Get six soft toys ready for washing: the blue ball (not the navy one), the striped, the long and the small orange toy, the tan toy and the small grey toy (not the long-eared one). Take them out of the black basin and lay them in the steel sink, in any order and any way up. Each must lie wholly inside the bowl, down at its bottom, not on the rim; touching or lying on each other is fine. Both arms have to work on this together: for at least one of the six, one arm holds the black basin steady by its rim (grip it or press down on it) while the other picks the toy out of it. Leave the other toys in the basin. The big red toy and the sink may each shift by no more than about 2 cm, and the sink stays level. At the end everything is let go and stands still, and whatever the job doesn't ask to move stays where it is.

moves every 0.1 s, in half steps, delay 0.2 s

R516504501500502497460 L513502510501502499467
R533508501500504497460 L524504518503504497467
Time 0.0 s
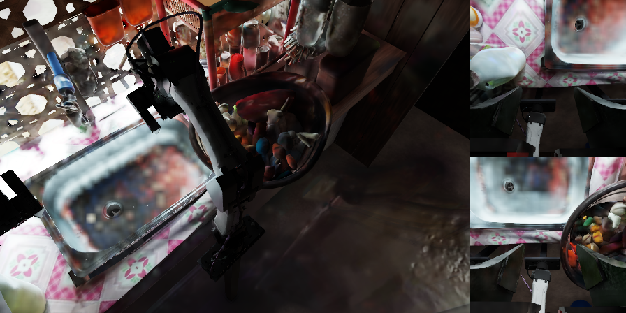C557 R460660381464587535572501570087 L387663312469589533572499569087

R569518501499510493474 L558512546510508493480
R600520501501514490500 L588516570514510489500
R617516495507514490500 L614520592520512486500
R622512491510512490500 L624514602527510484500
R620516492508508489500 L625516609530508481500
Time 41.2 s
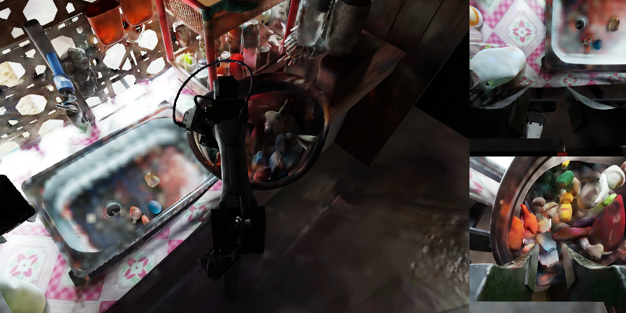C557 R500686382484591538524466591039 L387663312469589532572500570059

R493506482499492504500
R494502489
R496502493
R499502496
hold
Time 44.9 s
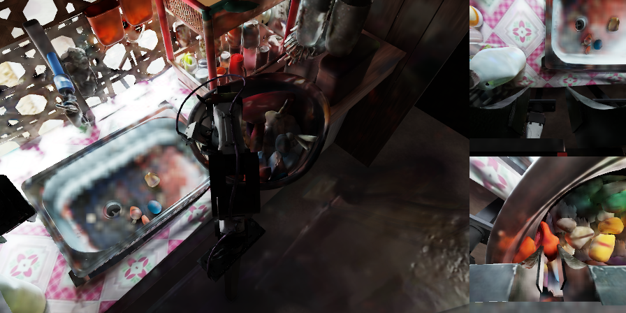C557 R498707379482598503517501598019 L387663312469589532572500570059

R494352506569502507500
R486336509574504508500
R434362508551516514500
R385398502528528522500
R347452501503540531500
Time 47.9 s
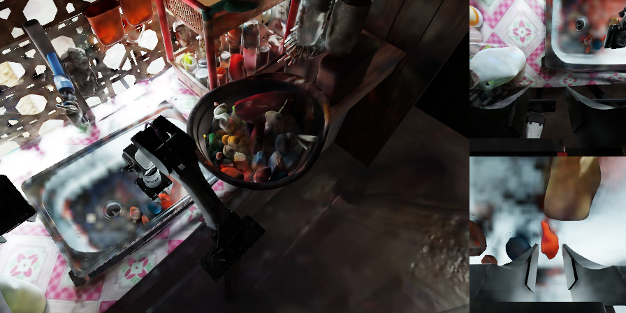C557 R437767379490599513567497575039 L387663312469589532572500570059

R489500511
R496502507
R499502504
hold
hold
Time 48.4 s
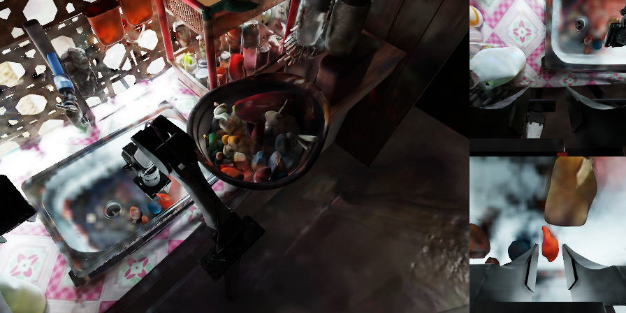C557 R436767381488598513567499574039 L387663312469589532572500570059

hold
R500482500
R501464499
R500414497504500501500
R499364499509500506500
R494316500516500513500
R494296497519500515500
R510302487517500511500
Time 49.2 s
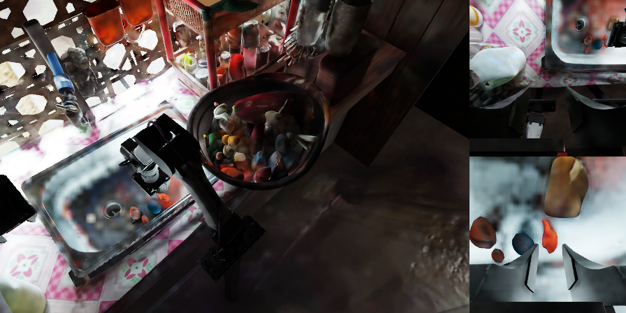C557 R434754382484597516568499573039 L387663312469589532572500570059

R520314480514500508500
R535320473516498504500
R548320471517498503500
R573324468518496498500
R592330470520496497500
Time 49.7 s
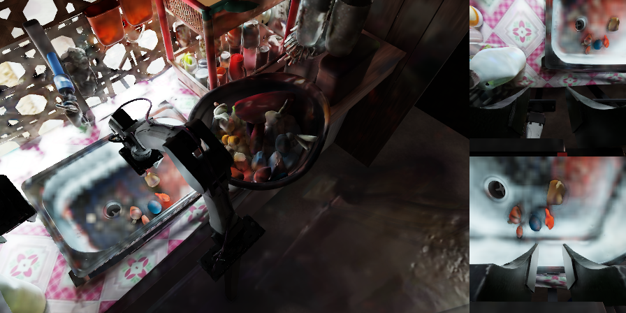C557 R434718382472592527569500573039 L387663312469589532572500570059

R627352465521494490495
R657372463521492484495
R685404463520490477500
R696426460518488473500
R703460456517486469500
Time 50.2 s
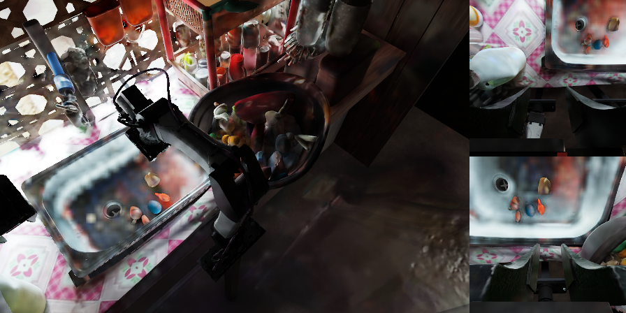C557 R453689378470587538569493572035 L387663312469589532572500570059

R703488447511482466500
R693516443507478465500
R672526445503474466500
R621528454500468472500
R576522463498466479500
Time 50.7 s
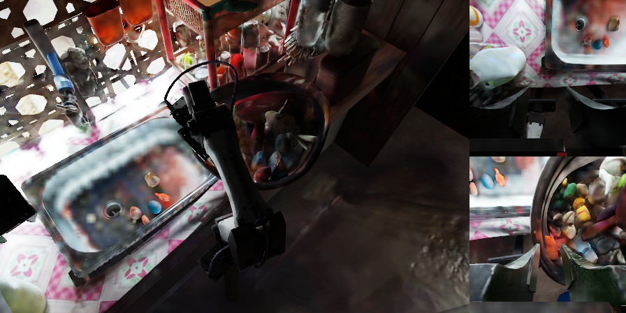C557 R493683374485586548571475566035 L387663312469589532572500570059

R528516474498466487500
R505512477500472492500
R496510479500478494500
R494508480500484497500
R494508480500488497500
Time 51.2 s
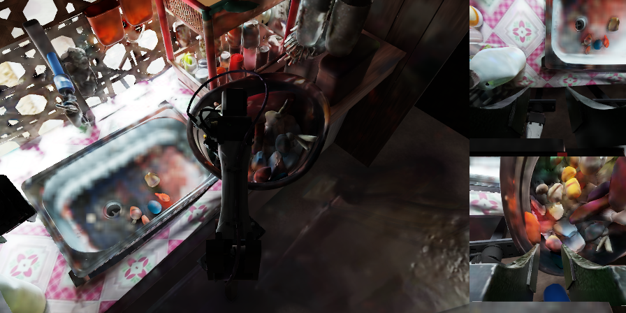C557 R503685372487588546562470573035 L387663312469589532572500570059

R496508482499490499500
R497506483499492499500
R499504490
R500504494
hold
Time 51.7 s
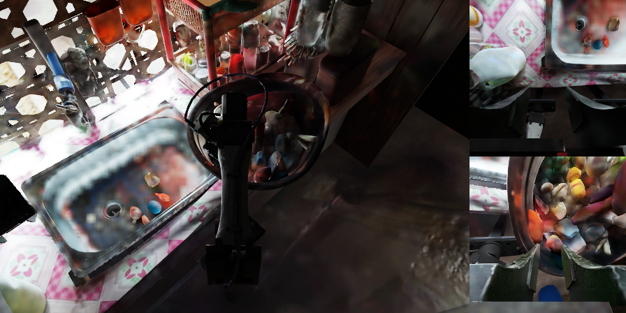C557 R503686369486588546558470576035 L387663312469589532572500570059

hold
hold
hold
R500512500496500499500
R499526499489496497500
R497556500472494497500
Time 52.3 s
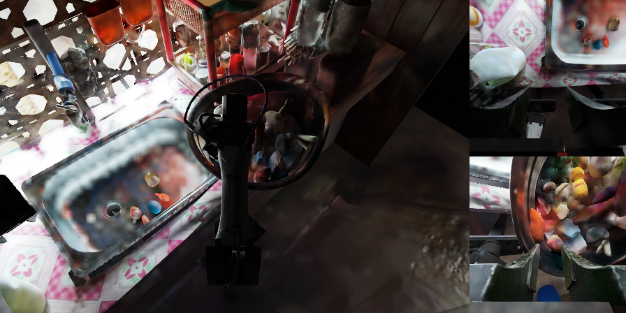C557 R503686369485588545557471577035 L387663312469589532572500570059

R496578501458494498500
R496586504450496499500
R494582503450496499500
R494556503465498499500
R494540503473498499500
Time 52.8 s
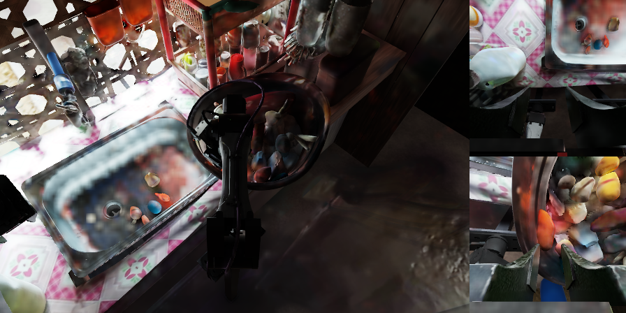C557 R503700368485597520556492583035 L387663312469589532572500570059

R496524501483498500500
R494518497487498499500
R493510493492500500500
R494508492492500500500
R494508492492500500494
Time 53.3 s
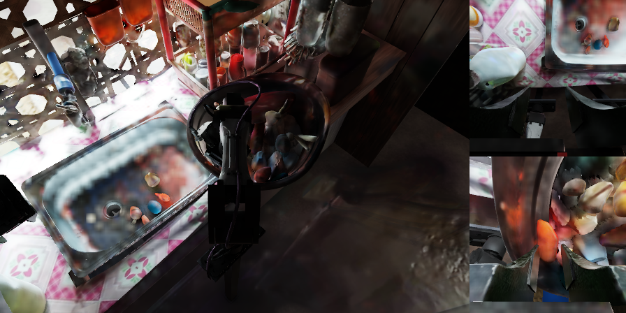C557 R503704370485598513555498583035 L387663312469589532572500570059

R494508492492500500494
R496508493492500500488
R497506494494502500488
R500502494497502500488
R500500497497502500488
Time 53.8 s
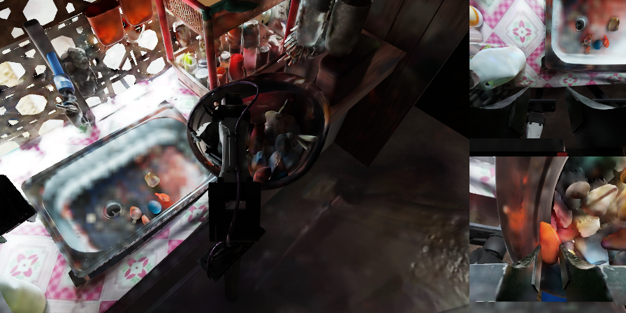C557 R502705369485598510554500584022 L387663312469589532572500570059

R500500497497502500489
R500500497497502500490
R500500497500502500494
R500498497500500500494
R500500497500500500494
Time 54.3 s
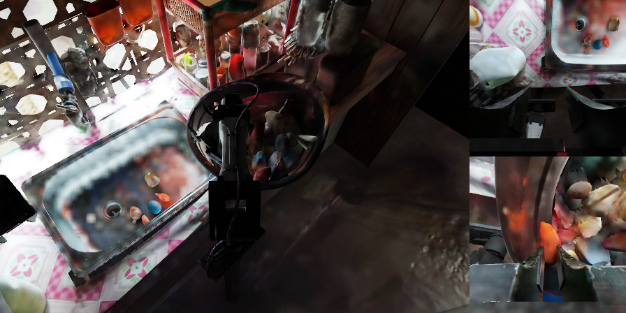C557 R502705369485598509555500584018 L387663312469589532572500570059

R500498497500500500504
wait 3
R501486499508500500500
R501472501514500500500
R503436506534500500500
R504406513552502501500
R502372524569502501500
R496350535578504501500
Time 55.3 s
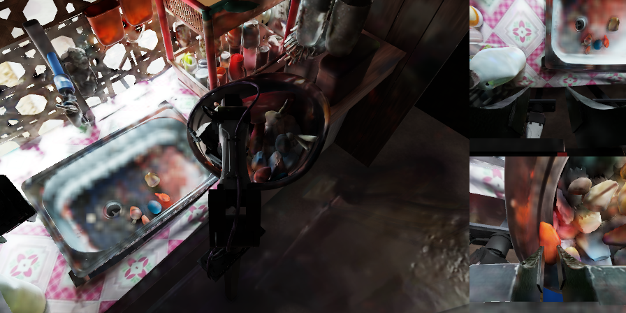C557 R502700368485597518555493583018 L387663312469589532572500570059

R452364560564506507500
R414386578548508511500
R379424600527514518500
R369454621513526521500
R361470635507534524500
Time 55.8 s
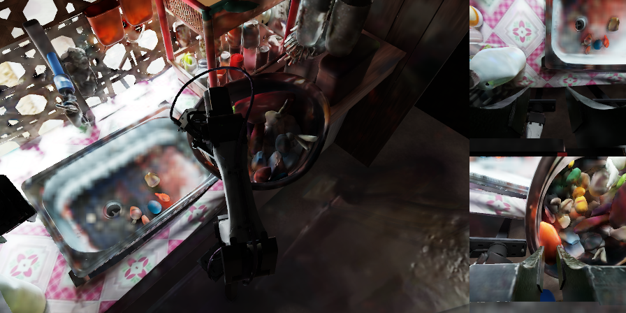C557 R489680371478587543552473581018 L387663312469589532572500570059

R353470641509534528500
R346466640513532532500
R341460638514530537500
R340484634512528537500
R341510630507524535500
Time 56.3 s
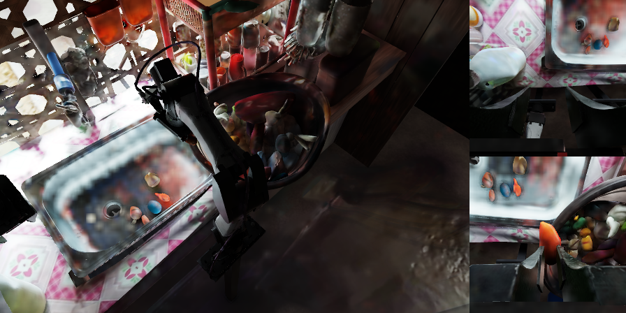C557 R461682390475591534564489576018 L387663312469589532572500570059

R362556617507520530500
R376586606507516527500
R409614590511512523500
R433636577513508518500
R452652565514504514500
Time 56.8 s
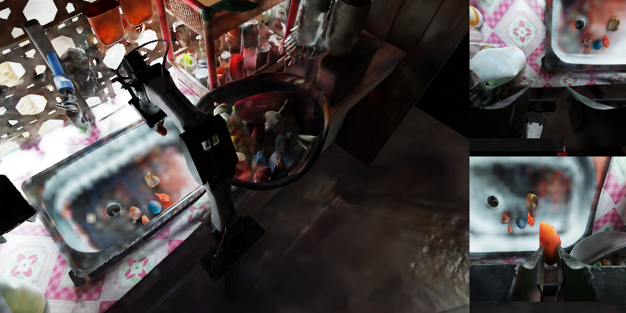C557 R441698405472591531573499568018 L387663312469589532572500570059

R455654568519502515500
R457652572521500515500
R457652575523500514500
R458650577520500511500
R461648571516500507500
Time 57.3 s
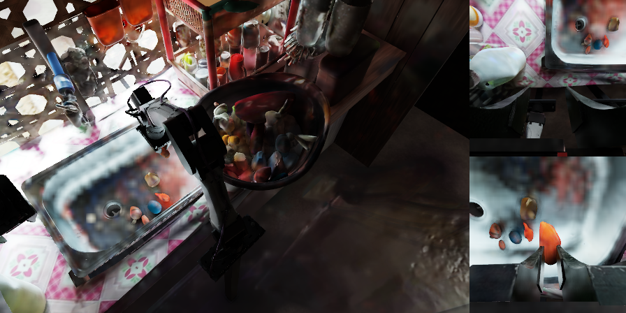C557 R439734405475594525574501567018 L387663312469589532572500570059

R467620565513500507500
R472594557510500504500
R471554558513500507500
R465532564517500508500
R468520561517500508500
